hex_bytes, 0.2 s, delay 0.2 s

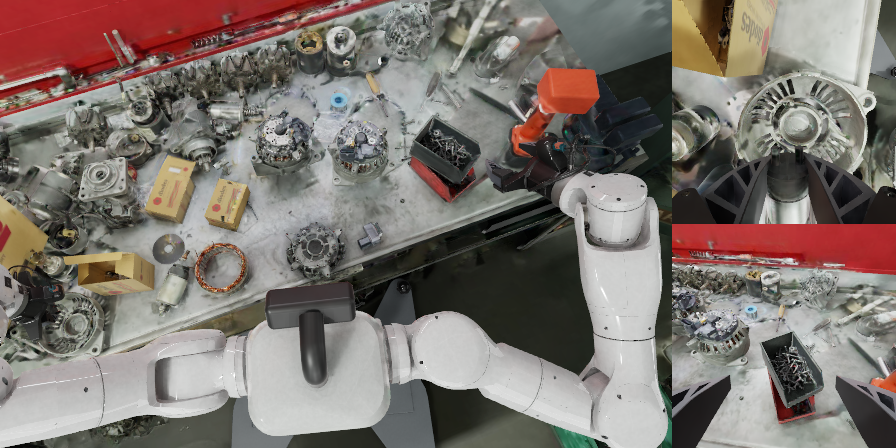R 341 802 439, -38 58 72, 89 0 46, 80. L -653 1017 166, -8 100 4, 37 7 -93, 30. Camera 1150, -1 94 35, 100 1 0

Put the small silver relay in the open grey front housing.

8008008008008008000007F27F37ED800800800FFF
